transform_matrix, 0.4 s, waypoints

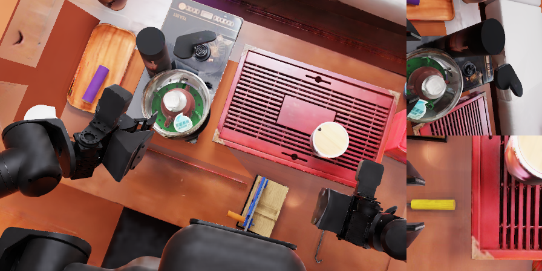R 221 -288 87, 10 -2 -99, -11 -99 1, 45. L 345 223 237, 66 -25 -70, -35 -93 0, 69. Camera 156 37 1252, 15 3 -99, 21 -98 0
right matrix: 0.989 -0.107 0.104 0.221 -0.106 -0.994 -0.018 -0.288 0.106 0.007 -0.994 0.087; gripper: 0.045
left matrix: 0.657 -0.355 0.665 0.345 -0.253 -0.935 -0.249 0.223 0.710 -0.005 -0.704 0.237; gripper: 0.069

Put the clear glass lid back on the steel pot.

right matrix: 0.989 -0.109 0.104 0.221 -0.108 -0.994 -0.019 -0.289 0.106 0.007 -0.994 0.087
left matrix: 0.662 -0.350 0.663 0.339 -0.250 -0.937 -0.245 0.228 0.707 -0.004 -0.707 0.241; gripper: 0.070
